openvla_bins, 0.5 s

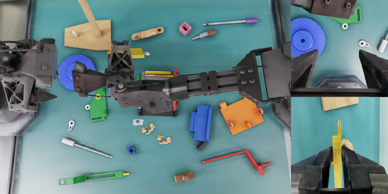R -79 -116 733, -17 -53 83, 6 -84 -53, 10. L -220 -29 601, 37 20 91, 1 97 -22, 51. Camera 792, -5 -22 -97

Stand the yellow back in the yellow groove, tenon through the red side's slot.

141 127 119 104 104 190 0 128 128 128 128 128 128 173
